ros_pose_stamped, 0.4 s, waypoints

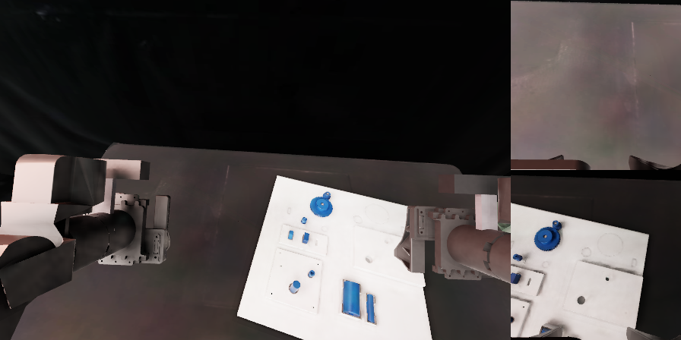R 330 -248 151, 58 0 -81, 0 -100 0, 73. L 329 250 152, 58 0 -82, 0 -100 0, 74. Camera 192 55 550, 63 0 -78, 4 -100 2
right_pose: {position: {x: 0.3301, y: -0.2484, z: 0.1510}, orientation: {x: 0.952, y: 0.002, z: 0.305, w: 0.001}}
right_gripper: {position: 0.0732}
left_pose: {position: {x: 0.3289, y: 0.2497, z: 0.1518}, orientation: {x: 0.953, y: 0.000, z: 0.302, w: 0.002}}
left_gripper: {position: 0.0739}

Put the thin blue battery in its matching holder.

finished: true
